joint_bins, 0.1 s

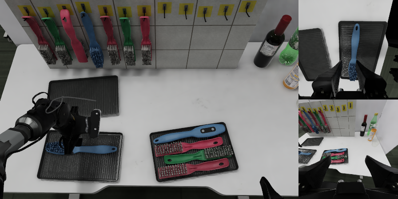R joints 7 1 -29 4 64 0, 102 -283 259, 86 16 -48, 13 -99 -10, 99. L joints -11 89 -45 0 45 78, 254 250 85, 5 -2 -100, -100 -1 -5, 38. Camera -6 -2 853, 46 4 -89, 3 -100 -3

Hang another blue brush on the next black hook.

128 128 128 128 128 128 255 129 130 129 127 126 128 98
